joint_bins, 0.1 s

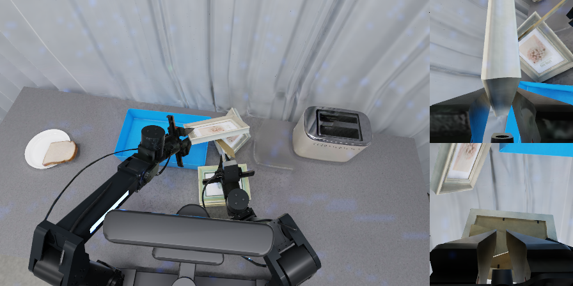R joints 31 104 29 73 16 1, 403 -63 220, 96 26 -6, -26 96 1, 12. L joints -19 94 64 3 15 -111, 456 48 282, 72 -52 -46, -61 -17 -77, 21. Camera 71 -45 1000, 44 2 -90, 7 -100 2

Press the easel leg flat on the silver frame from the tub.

121 118 128 119 121 128 37 128 128 128 128 128 128 0
